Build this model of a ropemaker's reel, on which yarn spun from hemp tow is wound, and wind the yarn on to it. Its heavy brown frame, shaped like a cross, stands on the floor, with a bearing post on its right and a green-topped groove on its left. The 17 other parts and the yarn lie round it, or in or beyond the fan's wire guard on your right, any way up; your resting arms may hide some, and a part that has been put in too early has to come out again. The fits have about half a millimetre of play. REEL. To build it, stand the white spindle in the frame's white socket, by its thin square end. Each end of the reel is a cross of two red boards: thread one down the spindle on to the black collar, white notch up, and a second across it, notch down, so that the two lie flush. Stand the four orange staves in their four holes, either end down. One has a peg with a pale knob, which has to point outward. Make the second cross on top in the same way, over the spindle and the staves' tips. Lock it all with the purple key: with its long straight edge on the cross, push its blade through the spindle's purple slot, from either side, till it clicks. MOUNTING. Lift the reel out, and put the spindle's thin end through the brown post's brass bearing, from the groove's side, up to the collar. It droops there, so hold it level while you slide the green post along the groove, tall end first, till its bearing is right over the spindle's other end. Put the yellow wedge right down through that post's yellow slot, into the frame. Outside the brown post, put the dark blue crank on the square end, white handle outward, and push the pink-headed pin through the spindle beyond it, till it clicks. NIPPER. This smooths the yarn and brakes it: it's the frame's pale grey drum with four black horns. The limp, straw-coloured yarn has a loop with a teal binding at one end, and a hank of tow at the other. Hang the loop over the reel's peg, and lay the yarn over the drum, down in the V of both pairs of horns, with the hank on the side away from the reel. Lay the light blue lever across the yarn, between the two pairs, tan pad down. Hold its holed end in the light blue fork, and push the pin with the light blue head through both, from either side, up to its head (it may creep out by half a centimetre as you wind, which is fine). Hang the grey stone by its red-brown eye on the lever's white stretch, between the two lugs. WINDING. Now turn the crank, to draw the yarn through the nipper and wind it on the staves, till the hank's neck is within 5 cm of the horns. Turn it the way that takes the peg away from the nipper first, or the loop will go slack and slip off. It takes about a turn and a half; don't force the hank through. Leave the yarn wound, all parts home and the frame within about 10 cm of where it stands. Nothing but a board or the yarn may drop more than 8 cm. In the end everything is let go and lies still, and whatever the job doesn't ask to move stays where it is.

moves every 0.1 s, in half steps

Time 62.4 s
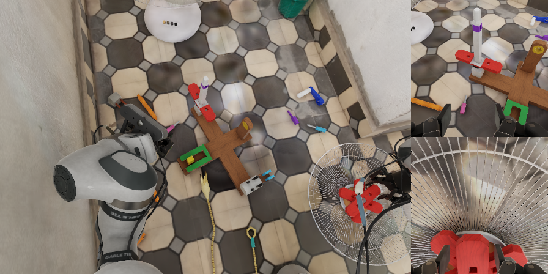C571 R681740276479596484558499419062e620595240 L484683314541573555580500440059e494577183

R502500500500502500460
R500500500500502500460
R500500500500500500460
R500500500500500500460
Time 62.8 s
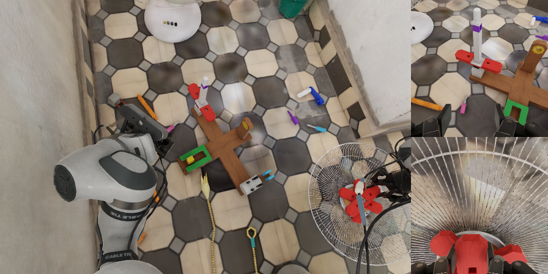C571 R681740276479596484558499419041e620595240 L484683314541573555580500440059e494577183

R500500500500500500460
R500500500500500500460
R498478500500500500460
R498456500
